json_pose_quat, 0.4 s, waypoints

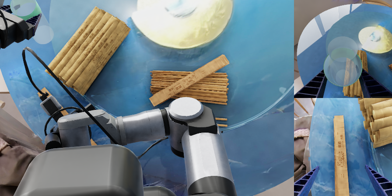R 307 122 39, 39 30 -87, 58 -81 -2, 103. L 547 159 300, 71 -42 -56, -50 -86 0, 61. Camera 96 -105 1084, 24 -2 -97, -9 -100 0
{"right": {"position": [0.307, 0.122, 0.039], "rotation": [0.086, -0.921, -0.295, -0.239], "gripper": 0.103}, "left": {"position": [0.547, 0.159, 0.300], "rotation": [0.123, 0.854, -0.230, 0.451], "gripper": 0.061}}

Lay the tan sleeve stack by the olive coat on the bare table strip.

{"right": {"position": [0.299, 0.128, 0.035], "rotation": [0.082, -0.915, -0.310, -0.245]}, "left": {"rotation": [0.123, 0.854, -0.229, 0.451], "gripper": 0.045}}
